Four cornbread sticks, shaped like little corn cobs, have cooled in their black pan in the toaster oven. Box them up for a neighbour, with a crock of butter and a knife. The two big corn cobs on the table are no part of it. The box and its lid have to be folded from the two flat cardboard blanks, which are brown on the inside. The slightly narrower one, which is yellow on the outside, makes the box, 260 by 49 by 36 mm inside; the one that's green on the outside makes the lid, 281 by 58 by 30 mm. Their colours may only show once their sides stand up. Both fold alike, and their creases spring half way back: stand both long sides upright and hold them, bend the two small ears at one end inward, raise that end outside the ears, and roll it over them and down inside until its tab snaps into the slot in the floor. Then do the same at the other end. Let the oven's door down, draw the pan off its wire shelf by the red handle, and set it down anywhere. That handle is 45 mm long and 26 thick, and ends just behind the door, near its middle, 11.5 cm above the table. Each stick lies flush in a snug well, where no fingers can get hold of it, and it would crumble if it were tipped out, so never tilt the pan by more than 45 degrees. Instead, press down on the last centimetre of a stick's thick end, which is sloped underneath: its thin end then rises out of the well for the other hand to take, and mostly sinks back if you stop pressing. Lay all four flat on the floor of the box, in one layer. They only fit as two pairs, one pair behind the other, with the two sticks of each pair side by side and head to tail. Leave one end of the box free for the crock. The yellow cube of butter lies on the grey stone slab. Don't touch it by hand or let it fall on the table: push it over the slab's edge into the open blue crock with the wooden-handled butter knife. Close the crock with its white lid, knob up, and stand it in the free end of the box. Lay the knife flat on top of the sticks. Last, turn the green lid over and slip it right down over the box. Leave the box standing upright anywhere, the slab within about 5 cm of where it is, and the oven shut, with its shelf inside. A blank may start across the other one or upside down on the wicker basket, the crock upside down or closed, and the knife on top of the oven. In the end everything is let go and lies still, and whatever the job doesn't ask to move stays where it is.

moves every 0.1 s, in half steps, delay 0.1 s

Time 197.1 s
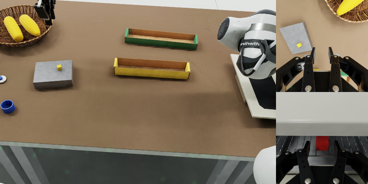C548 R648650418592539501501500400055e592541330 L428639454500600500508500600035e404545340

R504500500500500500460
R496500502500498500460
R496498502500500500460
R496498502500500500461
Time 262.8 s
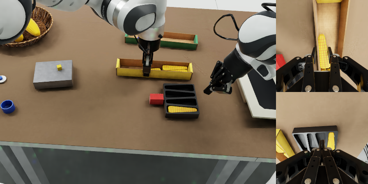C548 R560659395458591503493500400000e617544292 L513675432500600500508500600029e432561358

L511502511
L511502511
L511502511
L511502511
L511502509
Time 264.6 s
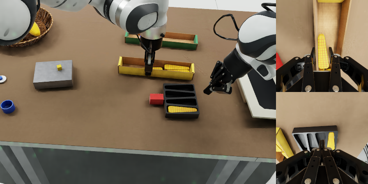C548 R560659394458591503493500400000e617544292 L515676434500600500508500600036e433563359

L498436494
L498410494
L504410468500498494493
L513420439499498486493
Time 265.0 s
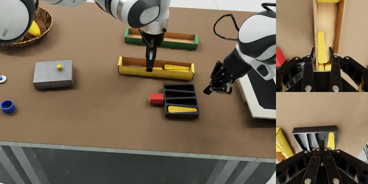C548 R560659394458591503493500400000e617544292 L516669435500600500509500600036e433562358

L515440419497498482493
R489508491499500490518 L516466401495496478491
R477516479499500480518 L514482395497496474492
R466524472498500472517e456488501 L514492391496496472492
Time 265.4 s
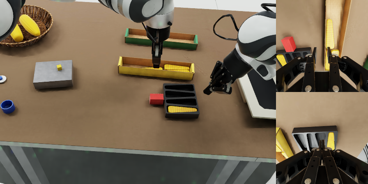C548 R559659394459591503494500400007e616544292 L522661426507600499509500600025e430557353

R460530466498502466523e446486503 L510496389498496472492
R464534468498502462518 L508494391498496472492
R472538474500504462517 L506492393500496472492
R485532487500504472505 L504490396500496472487
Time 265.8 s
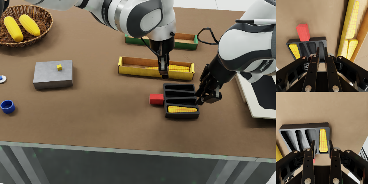C548 R552661388473596500496499400033e612543292 L529661412520598497508501600013e428553347

R498524498501504482500 L502490402501496474487
R506518508501506490500 L497490412503496476487
R511512513502506494500 L490492430503496480500
R511510513502504496500 L483504447503494484500
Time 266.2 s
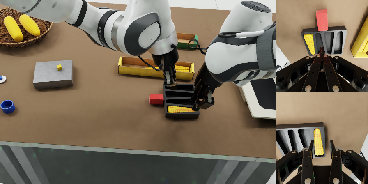C548 R550664385481598500495499400036e609542293 L535660398533594495509502600000e425549341

R509508514504504496500 L480512463503494488500
R507508514 L478518473503494490500
R507508512 L479518479504496492500
R507508512 L481516481504496492500
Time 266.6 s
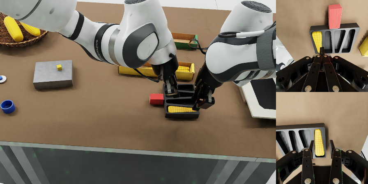C548 R550664386481598500495499400036e609542293 L536662392538592495508502600000e424548338

R507508510 L481514485504496494500
R507508510 L483512485504496494500
R507508510 L483512487504496494500
R507508510 L485512489504496494500
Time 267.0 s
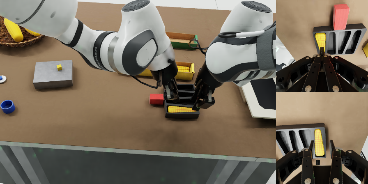C548 R550664386481598500495499400036e609542293 L536664389540592495508502600000e425548338

R507508510 L484510493504496496500
R506508508 L482508497504496496500
R504508506 L482506501504494496500
R502506504 L482504501504494496500
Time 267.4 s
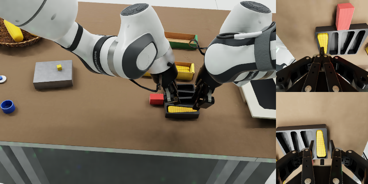C548 R551664387482598501494500400036e607542293 L536665388541591495508501600000e425548337

L482504501502496498500
L480504501
L480504501
L480504501
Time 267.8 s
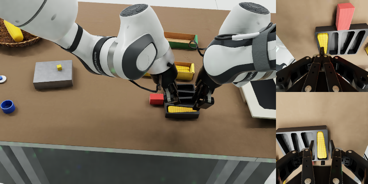C548 R551665387483599501493500400036e606542293 L537665388541591495508501600000e425548337

L480504501
L480504501
L482502501
L486500501
L490494499
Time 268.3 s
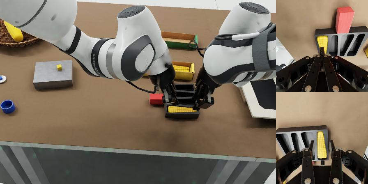C548 R551665387483599501493500400036e606542293 L535666388542591496507502600000e425548337

L494492498
L494490498
L494492498
L494492498
L494492498
L494492498
L494492498
L496492498
L496494498
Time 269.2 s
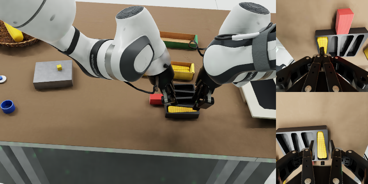C548 R551665387483599501493500400036e606542293 L535666388542591496507501600000e424548337

hold
hold
hold
hold
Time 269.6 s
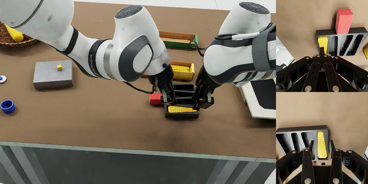C548 R551665387483599502493500400036e606542294 L534665388542591497507500600000e424547336

hold
R500508498 L502518500
R500514498 L502536500
R500522498 L502546500
R500530498 L506550502
R500534496 L510546503
R500534496 L512540503
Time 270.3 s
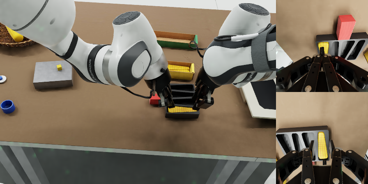C548 R551666388483599502493501400036e606541294 L533669387542591498506500600000e425548337

R498532494 L512536503
R496528494 L514534503
R496528494 L514526501
R494528494 L512520501
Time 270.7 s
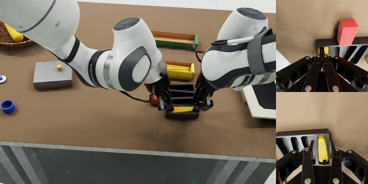C548 R552669388484599503492501400036e605541296 L533673388541591498506500600000e426549339

R494524494496498504482 L512514501
R494520494496498504482 L512512501
R494514494498498504483 L512512501
R494512494 L512512501
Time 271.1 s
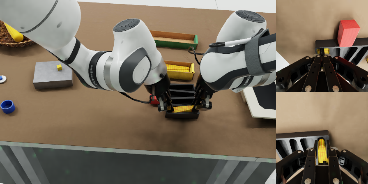C548 R552671388484599502492501400019e604541298 L533674388542591498506500600000e426550340

R494510494 L512512501
R494510494 L512510503
R494512492 L510508501
R494512492 L508508502
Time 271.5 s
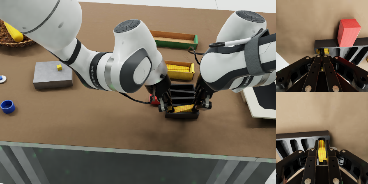C548 R552671388484599502492501400018e604540298 L533674388542591498506500600000e427550341

R494512492 L506508500
R494512492 L504508500
R494512492 L504508500
R496510494498496502482 L500490500
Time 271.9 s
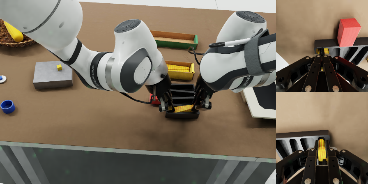C548 R551671388484599502492501400018e604540298 L534674388542591497506500600000e427550341

R498508496498498502482 L494474500
R500506496498498500483 L484452501
R500506496 L470430500
R500482496 L446408499
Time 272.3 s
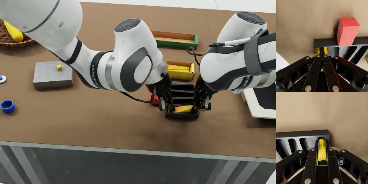C548 R551672388483598502493501400017e604540299 L534673388542591497506500600000e426550340

R500458496 L424394498
R500434496 L430414494
R500412498 L439442489
R493408520500500496490 L457470484
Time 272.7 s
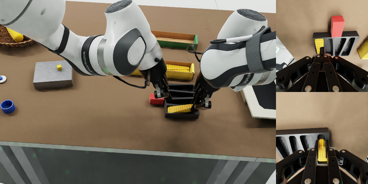C548 R550668387482598501494500400017e605541297 L529662390544590497506500600000e421546333

R488412543502500492490e485500483 L469488484
R492434543499502490490e474496499 L475494485
R487460559499502488490 L477494487
R480482573497502486490 L479490489
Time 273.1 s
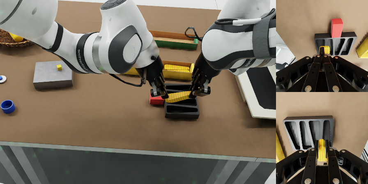C548 R547657392481598502495501400017e606541294 L527660390543590497506500600000e419545330

R475494586495502484490 L481490489
R466494600495502482490 L481490489
R464498606495500482490 L481490489
R464500604495500482490 L481490489
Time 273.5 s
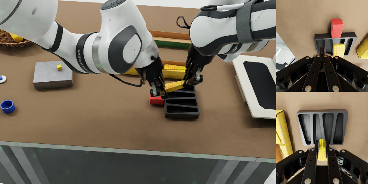C548 R542656402484599502496502400017e599540303 L527660390543590497506500600000e419545330

R464500604495500482490 L481490489
R462498602495500482490 L481490489
R462496600495502482490 L483488491
R462494602495502482490 L486488495
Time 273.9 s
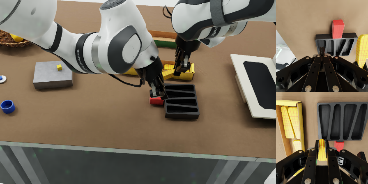C548 R536656415489599502497502400017e590539317 L526660389542590497507501600000e418544330

R462494598495502484490 L488492499
R465492592497500484490 L492496500
R474492576497502486490 L494498502
R480496563497502488490 L494500502
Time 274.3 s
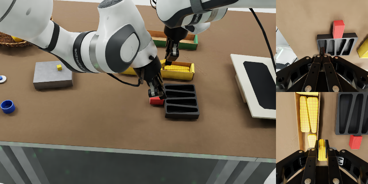C548 R530657428493600501498501400017e583542329 L525659388542591497507500600000e417544328

R485500551497502490490 L496500502
R488500543497502490490 L496500502
R492498537497502490490 L496498502
R494496530497502490490 L496498502
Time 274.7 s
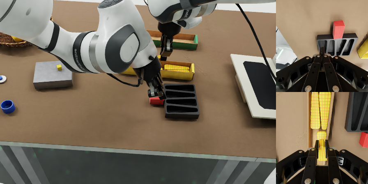C548 R527659434495600501498501400017e579545336 L525659388542591497507500600000e417544328

R496494528497502490490 L496498502
R495492524500502492490 L496498502
R495492524500504492490 L496498502
R497492522500504492490 L496498502
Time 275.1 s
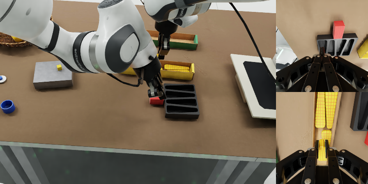C548 R526660438497600500499500400017e576546339 L525659388542591497507500600000e417544328

R499490518500504492490
R501488514498502492490
R504486508498502492490
R504484506498502494490
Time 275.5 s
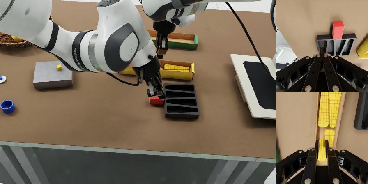C548 R525661439497600500499500400017e575547341 L524659388542591497507500600000e417544328

R506482506500502494490
R506482504500502494490
R506482504500502494490
R506482504500502494490
R506482504500504494490
R504484504
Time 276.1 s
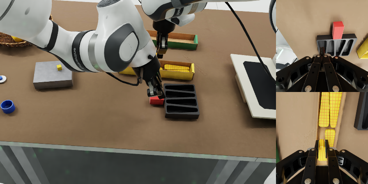C548 R525661440499600500499500400017e575548341 L524659388542591497507500600000e417544328

R504490502
R506494502
R506496500
R506496500
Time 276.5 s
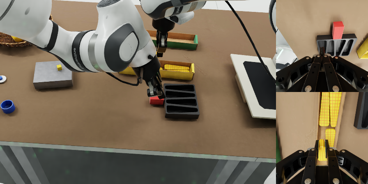C548 R525660440500600500498500400017e575548341 L524659388542591497507500600000e417544328

R506496500
R506496500
R506496500
R504494502
R504494502
R502496502
hold
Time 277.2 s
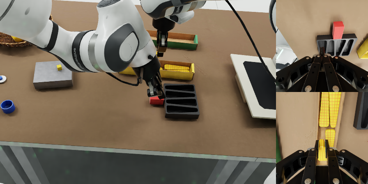C548 R525659440500600500497500400017e575548341 L524659388542591497507500600000e417544328

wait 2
R500508500
R498520500
R498532500
R498544500
